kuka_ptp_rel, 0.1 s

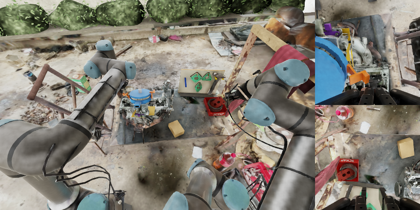R joints 45 -127 111 -96 -70 -42, 375 -362 419, 48 0 -88, -2 100 -1, 25. L joints 70 -76 79 -95 -92 -12, 608 219 303, 2 -4 -100, 13 99 -4, 0. Camera -43 26 924, 63 -4 -77, -8 -100 -2

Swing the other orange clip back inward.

R: GRIP(24.7)
L: PTP_REL {A1 0.07, A2 -0.19, A3 0.87, A4 -0.67, A5 0.00, A6 0.07}
L: GRIP(0.0)
